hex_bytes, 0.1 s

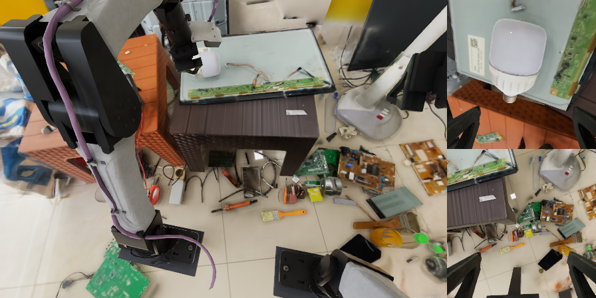R 283 246 181, 9 89 45, 98 1 -21, 90. L -132 379 476, 0 94 34, 22 33 -92, 90. Camera 512, -8 91 42, 100 9 0

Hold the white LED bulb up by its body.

80080080080080080000080E7E08328047F584D000
